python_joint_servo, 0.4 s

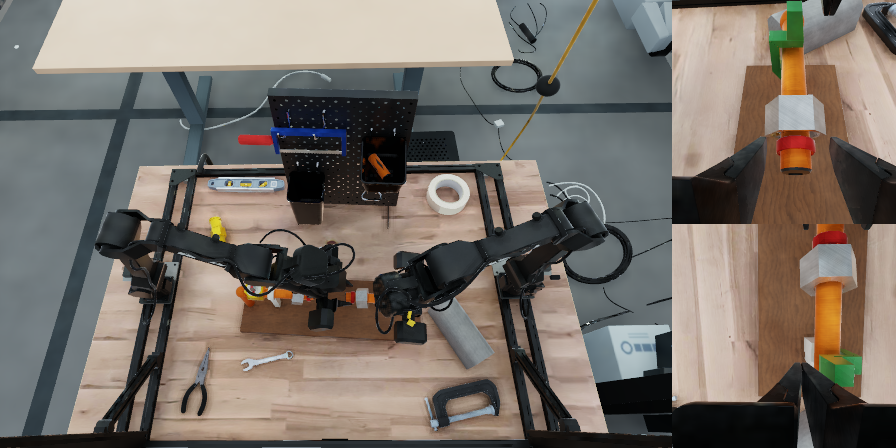R joints 17 90 76 -62 5 20, -84 -143 164, 2 25 -97, 100 -6 1, 0. L joints -6 103 68 -6 -2 -2, -51 -33 137, -5 -74 -67, -100 7 -1, 39. Camera -314 -31 1029, 45 2 -89, 0 -100 -3
right.servo_j([0.300, 1.566, 1.331, -1.091, 0.093, 0.355])
right.gripper.move(0.000)
left.servo_j([-0.102, 1.794, 1.189, -0.107, -0.039, -0.029])
left.gripper.move(0.039)

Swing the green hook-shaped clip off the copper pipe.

right.servo_j([0.245, 1.543, 1.274, -1.051, 0.078, 0.299])
left.servo_j([-0.097, 1.736, 1.214, -0.190, -0.035, -0.026])
left.gripper.move(0.062)
